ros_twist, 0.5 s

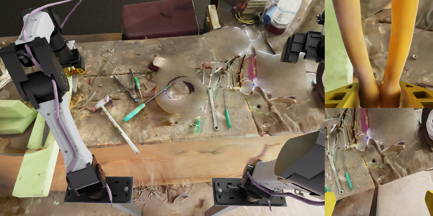R 257 -342 300, 43 -11 -90, -25 -97 0, 94. L 408 372 92, -1 -4 -100, 23 -97 3, 39. Camera -120 -2 710, 51 5 -86, 2 -100 -4

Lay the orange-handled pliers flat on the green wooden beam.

right_twist: {linear: {x: 0.000, y: 0.000, z: 0.000}, angular: {x: 0.00, y: 0.00, z: 0.00}}
right_gripper: {position: 0.094}
left_twist: {linear: {x: -0.004, y: 0.112, z: -0.047}, angular: {x: 0.00, y: -0.08, z: -0.11}}
left_gripper: {position: 0.000}
